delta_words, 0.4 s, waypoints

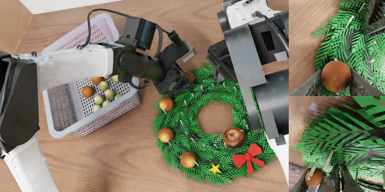R -79 669 441, -51 86 4, 46 31 -83, 0. L -166 663 457, 48 86 14, 42 -8 -91, 33. Camera 699, -33 79 52, 92 39 0

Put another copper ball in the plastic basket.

R right 2 down 15 near 7 tipnear 2 tipright 1 L right 6 up 31 away 5 tipright 1 close 6
